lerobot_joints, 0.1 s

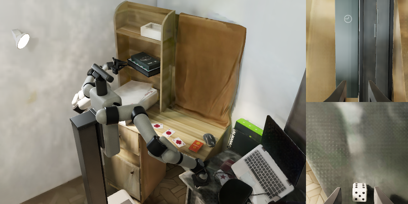R joints 5 89 -18 -93 13 0 -49, 316 -484 -39, 8 20 -98, 92 -40 -1, 29. L joints 26 39 66 -116 -4 -48 -42, 388 434 359, 94 -34 0, 0 -1 -100, 20. Camera -560 -1251 1335, 48 67 -56, 82 -58 0
{"right_j1.pos": 5.4, "right_j2.pos": 88.7, "right_j3.pos": -18.3, "right_j4.pos": -92.6, "right_j5.pos": 12.7, "right_j6.pos": 0.0, "right_j7.pos": -48.7, "right_grip.pos": 32, "left_j1.pos": 25.7, "left_j2.pos": 39.3, "left_j3.pos": 65.5, "left_j4.pos": -116.2, "left_j5.pos": -4.0, "left_j6.pos": -48.1, "left_j7.pos": -41.9, "left_grip.pos": 22}

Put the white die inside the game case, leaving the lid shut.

{"right_j1.pos": 5.6, "right_j2.pos": 87.4, "right_j3.pos": -17.8, "right_j4.pos": -91.9, "right_j5.pos": 11.7, "right_j6.pos": 0.5, "right_j7.pos": -48.6, "right_grip.pos": 33, "left_j1.pos": 24.0, "left_j2.pos": 37.5, "left_j3.pos": 62.4, "left_j4.pos": -119.2, "left_j5.pos": -9.1, "left_j6.pos": -44.8, "left_j7.pos": -40.0, "left_grip.pos": 19}
